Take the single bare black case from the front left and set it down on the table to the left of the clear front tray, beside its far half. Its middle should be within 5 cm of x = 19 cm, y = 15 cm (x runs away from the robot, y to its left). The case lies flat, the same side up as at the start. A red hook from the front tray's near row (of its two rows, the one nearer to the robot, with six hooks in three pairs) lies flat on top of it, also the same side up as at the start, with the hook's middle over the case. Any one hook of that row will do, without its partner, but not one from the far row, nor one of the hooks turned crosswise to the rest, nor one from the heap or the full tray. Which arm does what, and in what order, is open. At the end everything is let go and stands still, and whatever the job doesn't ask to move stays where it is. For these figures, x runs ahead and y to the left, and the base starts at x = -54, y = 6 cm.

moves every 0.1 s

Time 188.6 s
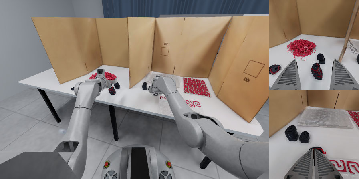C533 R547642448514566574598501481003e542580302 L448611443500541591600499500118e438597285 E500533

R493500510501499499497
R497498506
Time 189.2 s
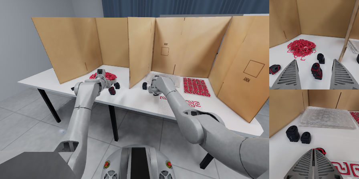C533 R545643450513565574598500482003e543579304 L448611443500541591600499500118e438597285 E500533

R499496502
R500497501
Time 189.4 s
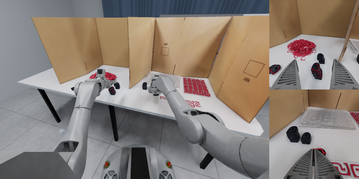C533 R545642450513565575598500482003e543579304 L448611443500541591600499500118e438597285 E500533

hold
hold
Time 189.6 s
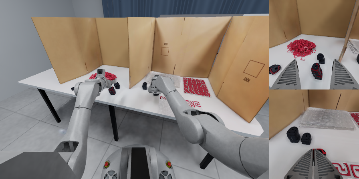C533 R545642450514565575598500482003e543579304 L448611443500541591600499500118e438597285 E500533

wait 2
R500505502
R500510505
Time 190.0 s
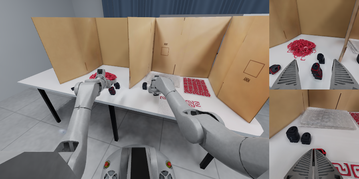C533 R545643450514565575598500482003e543579304 L448611443500541591600499500118e438597285 E500533

R500508504
R501502503
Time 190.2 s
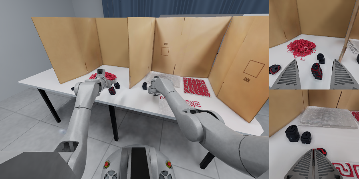C533 R545645451514565575598500482003e543578305 L448611443500541591600499500118e438597285 E500533

R501500502501499500514
R501500501500499499514
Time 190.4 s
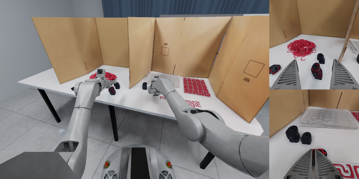C533 R545644452513565575598501483009e543578305 L448611443500541591600499500118e438597285 E500533

R502501499500500499511
hold
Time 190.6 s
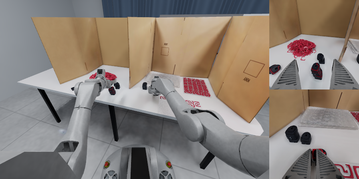C533 R545644452513564575598500482015e543578305 L448611443500541591600499500118e438597285 E500533

hold
R500502499
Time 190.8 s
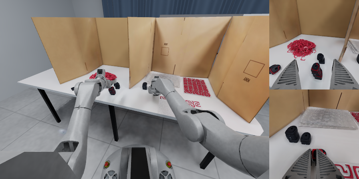C533 R546644451513564575598500482015e543578305 L448611443500541591600499500118e438597285 E500533

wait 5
R500494500
R500488500
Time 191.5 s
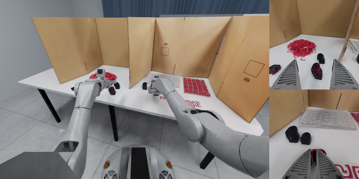C533 R546643451514564575598499483015e543578304 L448611443500541591600499500118e438597285 E500533

R499480496
R498475491
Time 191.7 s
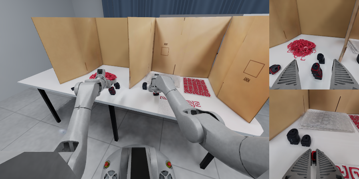C533 R546638451514564576598499482015e543579304 L448611443500541591600499500118e438597285 E500533

R495477480499500502540
R493481470499500502540
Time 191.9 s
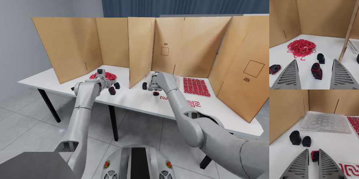C533 R545633446514564575598499482042e542581301 L448611443500541591600499500118e438597285 E500533

R494491472499500501540
R494498478499500501531
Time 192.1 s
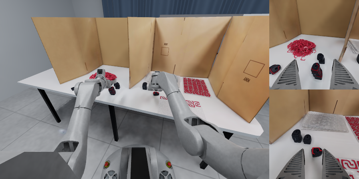C533 R544631441514564575598499482069e541584297 L448611443500541591600499500118e438597285 E500533

R497500488500500501519e505509492
R498501495500500501507e507505498
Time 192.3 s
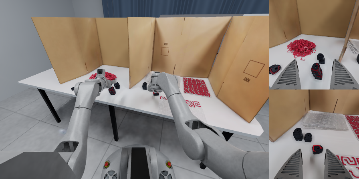C533 R543631439514565575598500482080e542586296 L448611443500541591600499500118e438597285 E500533

R502500500
hold
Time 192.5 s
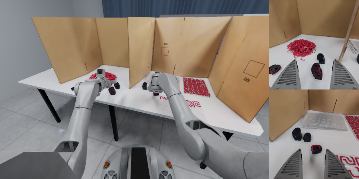C533 R544631439514565575598499482080e542586296 L448611443500541591600499500118e438597285 E500533

R498499501
R498499501
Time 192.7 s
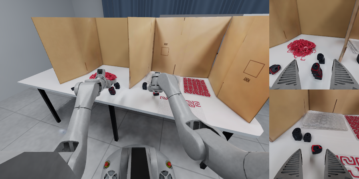C533 R544631439514565575598499482080e543586296 L448611443500541591600499500118e438597285 E500533

hold
hold
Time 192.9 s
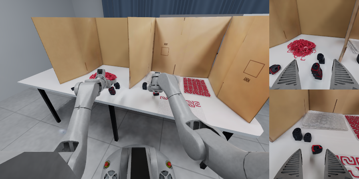C533 R543631439514565575598500482080e543586296 L448611443500541591600499500118e438597285 E500533

hold
hold
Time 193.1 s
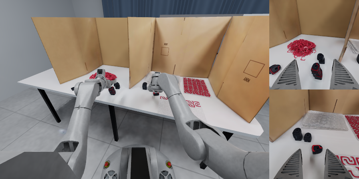C533 R543631439514565575598500482080e543586296 L448611443500541591600499500118e438597285 E500533

hold
hold
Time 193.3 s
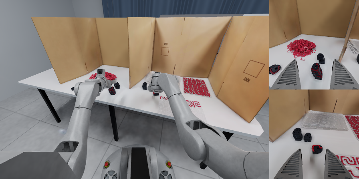C533 R543631439514565575598500482080e543586296 L448611443500541591600499500118e438597285 E500533

hold
hold
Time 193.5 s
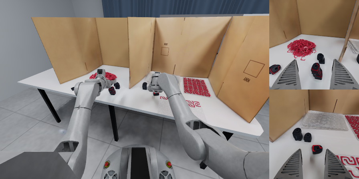C533 R543631439514564575598500482080e543586296 L448611443500541591600499500118e438597285 E500533

hold
hold
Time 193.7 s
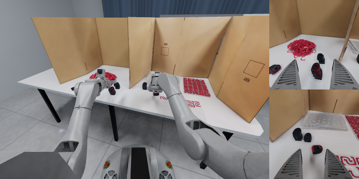C533 R543631439514564575598500482080e543586296 L448611443500541591600499500118e438597285 E500533

hold
hold
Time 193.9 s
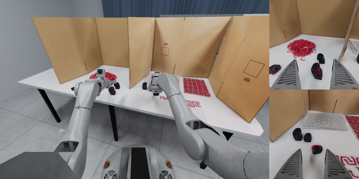C533 R543631439514564575598500482080e543586296 L448611443500541591600499500118e438597285 E500533

done
